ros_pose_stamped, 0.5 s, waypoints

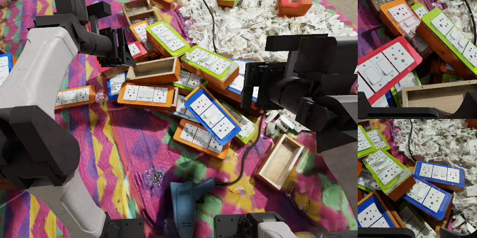R 332 -208 219, 72 0 -69, 1 -100 1, 72. L 506 162 139, 50 -43 -75, -21 -90 37, 50. Camera 114 7 613, 37 -2 -93, -3 -100 1
right_pose: {position: {x: 0.3316, y: -0.2085, z: 0.2187}, orientation: {x: 0.920, y: 0.008, z: 0.391, w: 0.003}}
right_gripper: {position: 0.0724}
left_pose: {position: {x: 0.5064, y: 0.1620, z: 0.1386}, orientation: {x: 0.935, y: -0.048, z: 0.280, w: 0.215}}
left_gripper: {position: 0.0497}

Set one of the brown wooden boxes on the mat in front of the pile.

right_pose: {position: {x: 0.3314, y: -0.2085, z: 0.2184}, orientation: {x: 0.921, y: 0.009, z: 0.390, w: 0.003}}
left_pose: {position: {x: 0.5136, y: 0.1675, z: 0.0923}, orientation: {x: 0.956, y: -0.019, z: 0.230, w: 0.182}}
left_gripper: {position: 0.0338}
